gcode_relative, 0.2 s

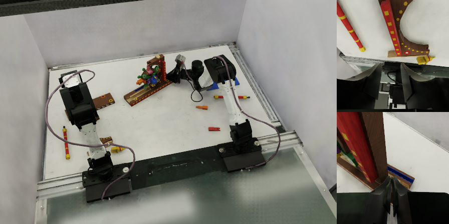R 511 -77 47, 49 87 -4, 87 -49 0, 0. L 222 370 100, -16 6 -99, 9 -99 -7, 38. Camera -595 162 1148, 61 -14 -78, -22 -98 0

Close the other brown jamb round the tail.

T2 G91 G1 X-4.5 Y-1.3 Z-21.3 A-1.4 B2.1 C4.0 S37.6
